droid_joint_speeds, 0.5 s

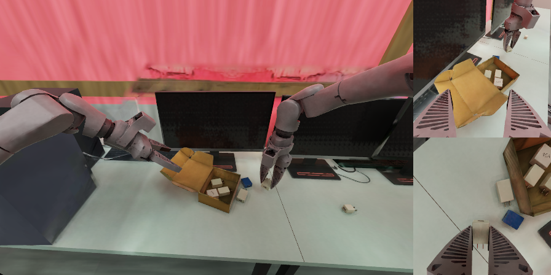R joints 63 -30 -147 -75 24 22 54, 551 -226 62, -3 3 -100, 67 75 1, 35. L joints 24 68 15 -118 -41 56 -52, 535 163 196, 34 -62 -71, -88 -48 0, 119. Base. Camera 49 24 607, 84 2 -54, 3 -100 1

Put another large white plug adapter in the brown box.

[0.12, -0.03, 0.00, -0.19, 0.32, -0.54, 0.09, 1.00, 0.00, 0.00, 0.00, 0.00, 0.00, 0.00, 0.00, 0.01, 0.000, 0.000, 0.000]
